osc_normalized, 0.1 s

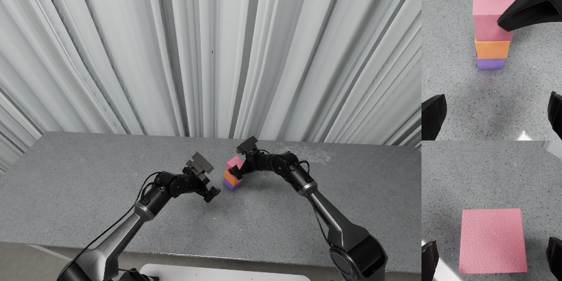R 397 -36 189, 49 47 -74, 69 -72 0, 99. L 302 91 196, 46 -52 -73, -74 -67 2, 98. Camera -52 62 780, 70 4 -71, 5 -100 0

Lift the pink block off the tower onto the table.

[0.014, 0.014, -0.043, 0.000, 0.000, 0.000, -0.89, 0.000, 0.000, 0.000, 0.000, 0.000, 0.000, -0.99]
